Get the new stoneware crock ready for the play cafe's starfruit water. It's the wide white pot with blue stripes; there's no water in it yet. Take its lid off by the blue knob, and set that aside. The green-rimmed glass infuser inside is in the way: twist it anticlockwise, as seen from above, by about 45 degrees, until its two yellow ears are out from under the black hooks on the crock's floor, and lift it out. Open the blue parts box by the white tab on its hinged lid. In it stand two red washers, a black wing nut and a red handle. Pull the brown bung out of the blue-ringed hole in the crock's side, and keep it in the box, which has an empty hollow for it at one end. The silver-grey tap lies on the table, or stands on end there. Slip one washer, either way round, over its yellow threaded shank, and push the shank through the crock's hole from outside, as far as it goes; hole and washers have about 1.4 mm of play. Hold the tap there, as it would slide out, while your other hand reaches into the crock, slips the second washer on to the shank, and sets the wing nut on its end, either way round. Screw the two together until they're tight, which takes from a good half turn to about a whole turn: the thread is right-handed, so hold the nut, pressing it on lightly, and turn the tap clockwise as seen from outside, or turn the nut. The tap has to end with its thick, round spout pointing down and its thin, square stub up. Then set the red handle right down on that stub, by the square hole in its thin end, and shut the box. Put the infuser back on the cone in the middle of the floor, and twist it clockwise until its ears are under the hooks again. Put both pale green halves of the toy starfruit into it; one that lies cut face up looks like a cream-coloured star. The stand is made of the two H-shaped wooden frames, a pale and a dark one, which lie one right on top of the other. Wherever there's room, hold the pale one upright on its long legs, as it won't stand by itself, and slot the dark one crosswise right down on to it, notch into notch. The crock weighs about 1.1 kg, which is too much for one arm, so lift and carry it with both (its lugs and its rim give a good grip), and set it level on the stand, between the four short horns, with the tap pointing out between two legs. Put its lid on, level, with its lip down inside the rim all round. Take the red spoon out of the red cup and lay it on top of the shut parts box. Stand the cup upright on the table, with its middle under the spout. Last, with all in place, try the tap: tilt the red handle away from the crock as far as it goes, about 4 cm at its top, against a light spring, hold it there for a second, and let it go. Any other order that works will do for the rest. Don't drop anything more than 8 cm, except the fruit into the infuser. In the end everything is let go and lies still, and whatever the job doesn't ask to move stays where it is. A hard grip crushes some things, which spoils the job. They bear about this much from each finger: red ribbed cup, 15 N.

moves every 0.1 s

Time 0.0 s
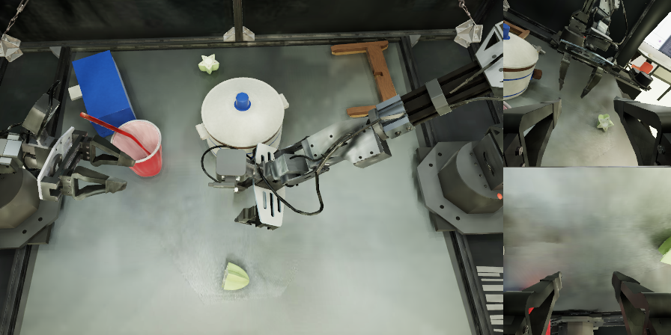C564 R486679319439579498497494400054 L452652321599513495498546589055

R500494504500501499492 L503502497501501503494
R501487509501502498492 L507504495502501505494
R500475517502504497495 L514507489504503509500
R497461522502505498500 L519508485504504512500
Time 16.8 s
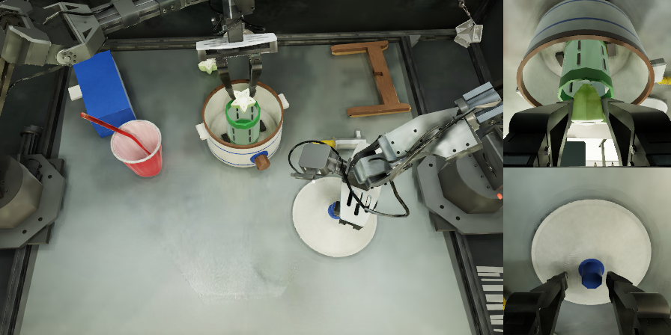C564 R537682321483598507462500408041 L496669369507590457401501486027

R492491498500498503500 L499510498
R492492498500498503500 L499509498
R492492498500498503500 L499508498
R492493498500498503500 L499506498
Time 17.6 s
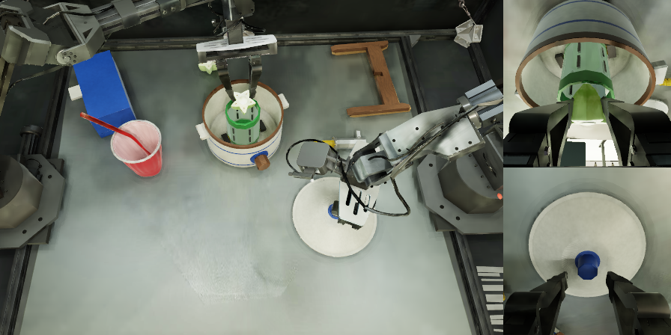C564 R535680320481598507463499407041 L496670369507590457401501486027

L499505498
L499505499
L500504499
L500503500
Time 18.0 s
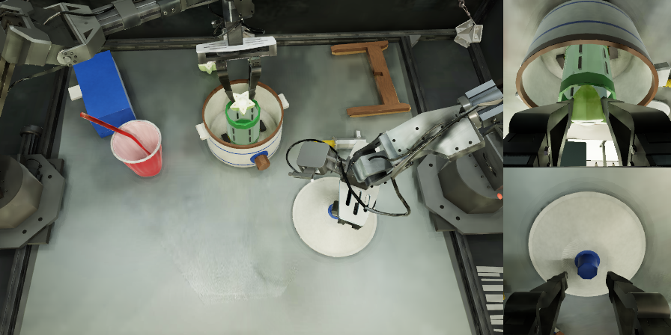C564 R535680320481598507463499407041 L495671369506590456401501487027

hold
hold
hold
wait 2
L501499500500499500522
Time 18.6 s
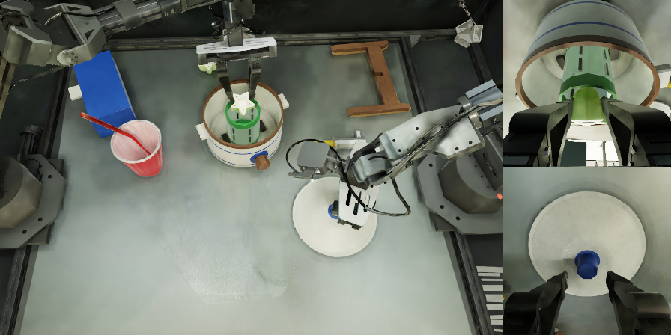C564 R535680320481598507463499407041 L495672369506590456401500487028

L500500500500499500522
L500500500500500500518
hold
hold
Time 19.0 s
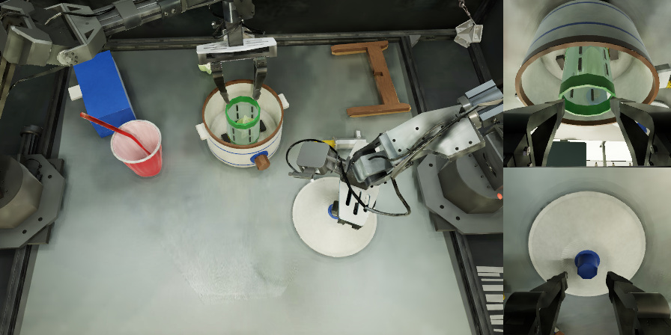C564 R535680320481598507463499407041 L495672369506590456401500487047

hold
hold
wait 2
R496497504500503499483 L500495500
R492493507499506499483 L500490500
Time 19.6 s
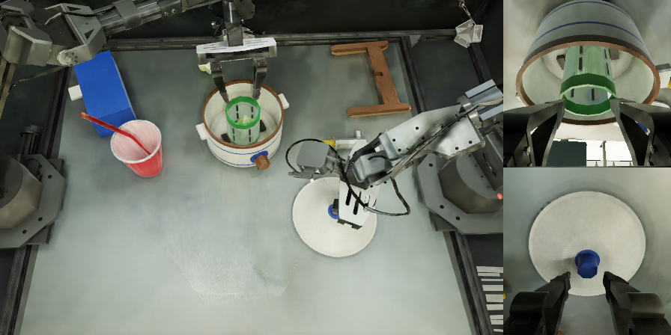C564 R535679320481598507463499407030 L495671369506590456401500487047

R483486516499512499490 L500483499
R475482524499516498500 L501477499
R472480527499518498500 L495480500499498500500
R473480528498519497500 L491483501499496500500
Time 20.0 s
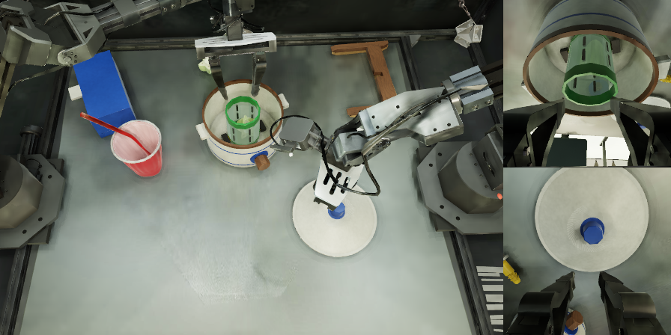C564 R527673328484598509448499414025 L494667368505589455401498486047

R476482524498516498500 L489485501498495500500
R476482525498516498500 L480489505497492500500
R474480525498516499500 L472494508495489501500
R475481525498516499500 L470496510495487501500
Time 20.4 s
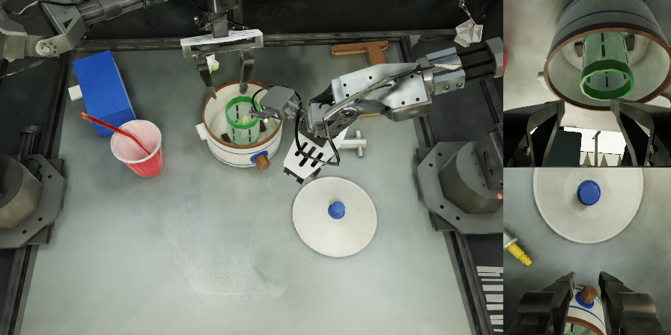C564 R518666336487599509434499425025 L488666368507587451403496478047

R474483528498516498500 L468498511495486501500
R472485529498516498500 L466500510495485502500
R473488528498515498500 L467499509495485501500
R472493528498514497500 L467500509495484501500
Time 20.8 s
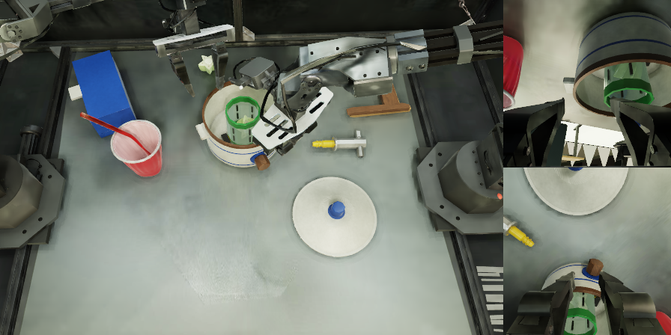C564 R509662345492599509422499437025 L477666371514584448408492462047

R470498529497514497500 L467501508495484500500
R471501529497514497500 L469501508496485500500
R471503530497514498500 L470501508496484500500
R470504530497514498500 L470502507496484500500
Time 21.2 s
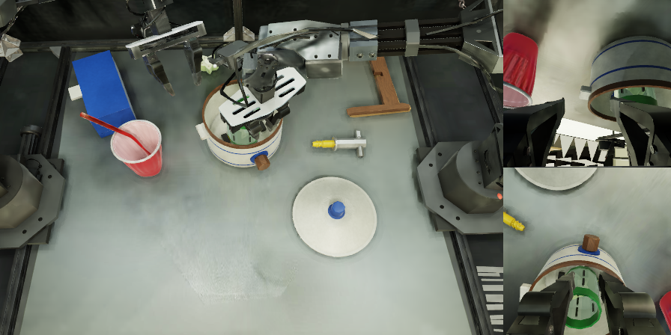C564 R499664354497600507414501449025 L467667373524582447416490447047

R471506531497513498500 L470503507497484500500
R471505532498513499500 L468503508497483500500
R471505532498513500500 L467504507497482500500
R476503527498511501500 L473503506497484500500
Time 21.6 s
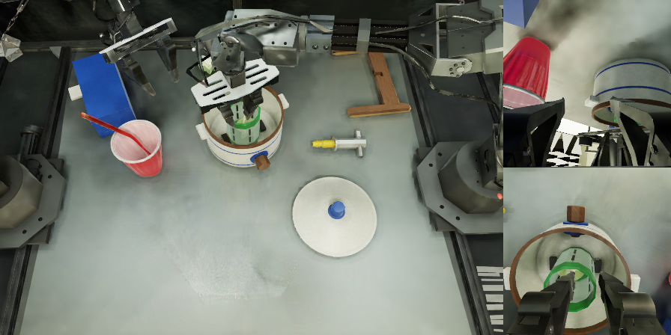C564 R489667363500600505408502461025 L457668376534580451428489432047

R482502523498509501500 L470504506497482500500
R484500520499508501500 L466505506498480500500
R490498514499505501500 L462505508498477500500
R496496509500503501500 L462506509498476499500
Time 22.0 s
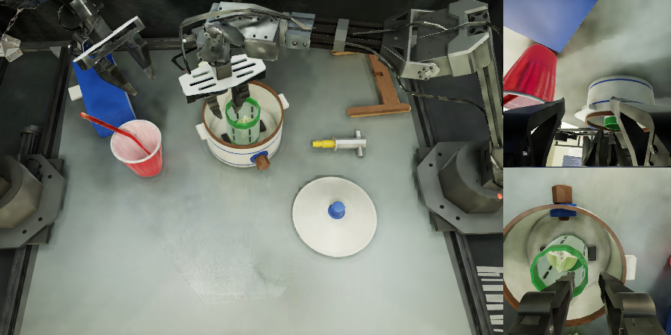C564 R484669368500600503406501467025 L446669379546579460445489417047

R499495505 L463507508499476499500
R500494504 L464507507499476499500
R500494504 L466507506500476499500
R500494504 L466507507500476500500
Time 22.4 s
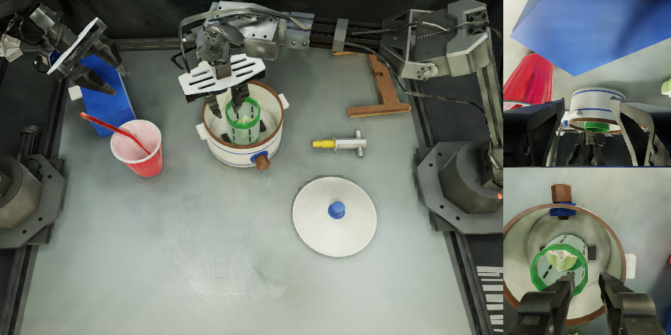C564 R484669368500600503405501468025 L434670382556579475470491405047

R500495504 L467507506500476500500
R500496503 L467508505500476499500
R500497503 L467508505500476499500
R500497502 L467509505501476500500
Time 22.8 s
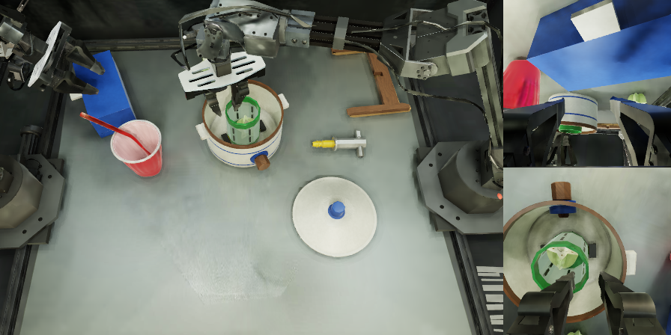C564 R484668369500600503405501469025 L422671386561579495498495400047

R500498500 L469508505501478500500
L473508504501480500500
L479508502500484500500
R500498500 L483507501499487500500
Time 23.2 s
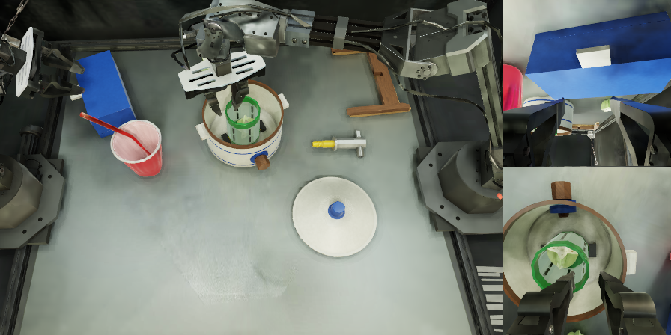C564 R484668369500600503405501469025 L413671388560579511519500402047

L486507500499489499500
L487507500498490499500
R500498500 L488507500498491499500
L490507499499493500500
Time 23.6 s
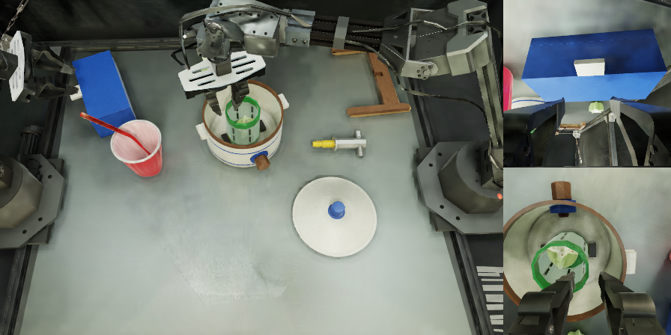C564 R484668369500600503405501469025 L409672389559579519529501404047

L491507499499493500500
L491506499499493500500
L491506499498493499500
L494506499497495499500
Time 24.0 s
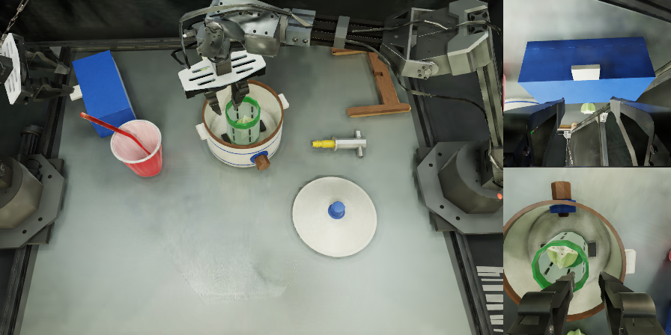C564 R484668369500600503405501469025 L406672389557578524535503406047

L497507499497497499500
L499507498497498499500
L499506498497499499500
L499506497497499499500
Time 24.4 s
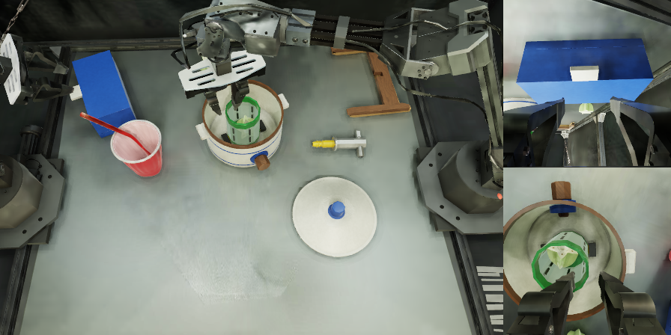C564 R484668369500600503405501469025 L406672390557578525536503407047

L499506497497499499500
L499505498
L499504499
L500502499
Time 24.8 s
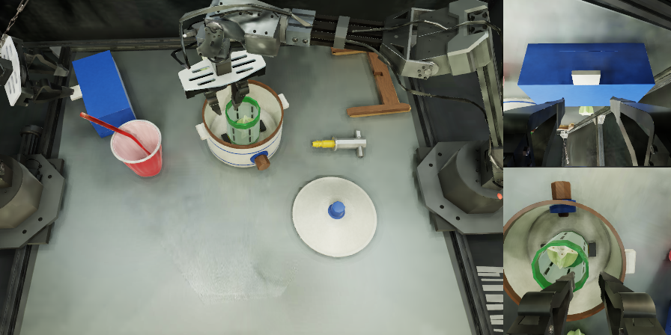C564 R484668369500600503405501469025 L405673389557578524537501407047

hold
hold
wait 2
R500504500 L499503501
R500507500 L499505501
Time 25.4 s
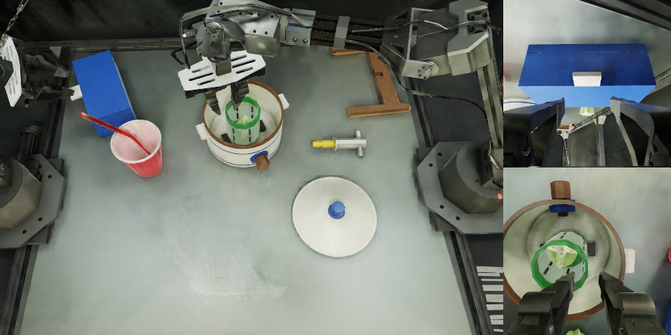C564 R484668369499600503405500469025 L406674389558578524537501407047

R500514500 L499511500
R501517500 L499514500499499501500
R501516500 L499512500
R501516499 L500510500
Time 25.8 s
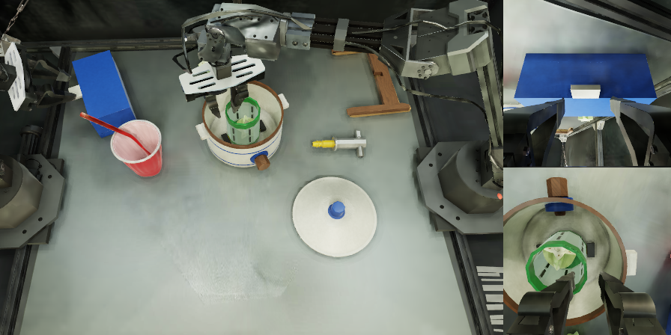C564 R483671370498600504405499469025 L405678389557579524538501407047

R501516499 L501509499
R502517499 L501508499
R502518499 L501508499
R502517499 L501506499
